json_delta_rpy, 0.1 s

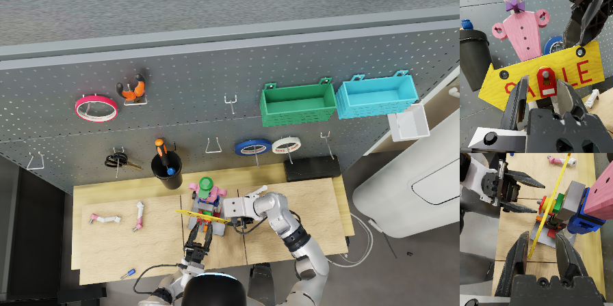R 266 5 235, -14 70 -70, 98 18 -2, 31. L 242 71 199, 89 -26 38, -8 -90 -43, 35. Camera 75 -10 1257, 36 2 -93, 8 -100 1

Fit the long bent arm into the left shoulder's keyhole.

{"right": {"grip": 0.36}, "left": {"position": {"x": -3.2, "y": 0.8, "z": -1.1}, "grip": 0.43}}
